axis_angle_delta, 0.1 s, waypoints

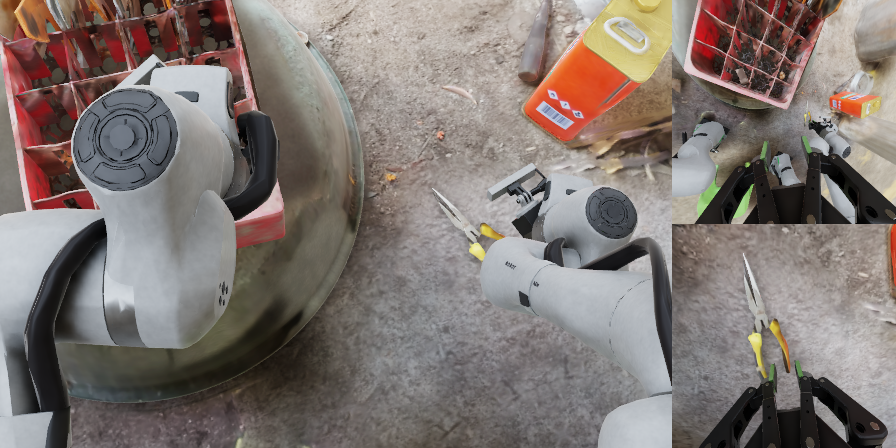R 441 -274 41, 7 6 -100, 60 -80 0, 34. L 378 162 562, 18 -17 -97, 69 -69 24, 54. Camera 116 120 1442, 26 -6 -96, -1 -100 6

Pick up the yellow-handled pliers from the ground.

right position: 0.2 -0.2 -1.5; rotation: -0.36 -0.92 -0.15 0.3; gripper: 3.4
left position: -2.7 -1.2 -0.9; rotation: -0.91 -0.25 -0.33 13.5; gripper: 5.4
